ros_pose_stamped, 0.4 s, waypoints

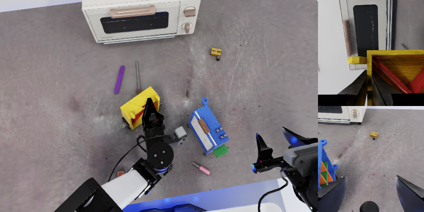R 250 -280 190, 87 8 -48, 9 -100 0, 64. L 406 6 111, 100 2 -2, -2 4 -100, 6. Camera 153 10 764, 34 -4 -94, -14 -99 0
right_pose: {position: {x: 0.2500, y: -0.2805, z: 0.1905}, orientation: {x: -0.860, y: -0.039, z: -0.509, w: 0.024}}
right_gripper: {position: 0.0640}
left_pose: {position: {x: 0.4060, y: 0.0062, z: 0.1105}, orientation: {x: -0.498, y: 0.513, z: -0.479, w: 0.509}}
left_gripper: {position: 0.0059}

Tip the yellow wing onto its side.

right_pose: {position: {x: 0.2500, y: -0.2805, z: 0.1906}, orientation: {x: -0.860, y: -0.039, z: -0.509, w: 0.024}}
right_gripper: {position: 0.0636}
left_pose: {position: {x: 0.4083, y: 0.0050, z: 0.1183}, orientation: {x: -0.500, y: 0.502, z: -0.495, w: 0.503}}
left_gripper: {position: 0.0000}
